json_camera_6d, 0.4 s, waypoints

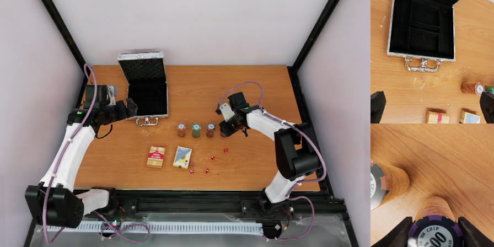R 183 19 1039, -21 21 95, 81 -51 29, 40. L -235 -51 897, 26 -15 95, 92 -26 -30, 89. Camera 965, -2 -51 -86
{"right": {"position": [0.183, 0.019, 1.039], "rotation": [-0.547, -0.835, 0.063, 0.810, -0.508, 0.293], "gripper": 0.040}, "left": {"position": [-0.235, -0.051, 0.897], "rotation": [-0.296, -0.952, -0.072, 0.918, -0.263, -0.297], "gripper": 0.089}}

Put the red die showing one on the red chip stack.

{"right": {"position": [0.183, 0.020, 1.040], "rotation": [-0.557, -0.828, 0.063, 0.804, -0.518, 0.291], "gripper": 0.062}, "left": {"position": [-0.235, -0.051, 0.897], "rotation": [-0.296, -0.952, -0.072, 0.918, -0.263, -0.297], "gripper": 0.089}}
